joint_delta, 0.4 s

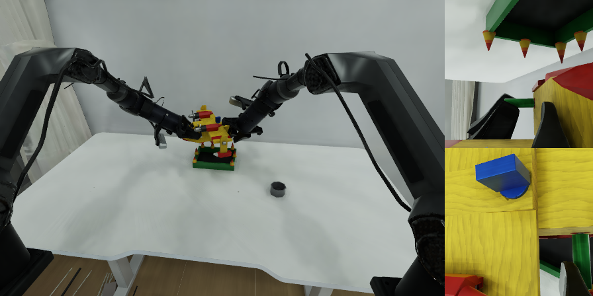R joints 20 147 -112 38 34 -23, 523 -15 122, 31 51 -80, 36 -85 -39, 24. L joints -2 143 -99 -75 49 -64, 525 114 131, 32 -74 -59, 92 40 0, 44. Camera -175 -57 511, 85 9 -52, 11 -99 0

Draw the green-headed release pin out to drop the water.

R508519478496501511498 L500500500501499500456
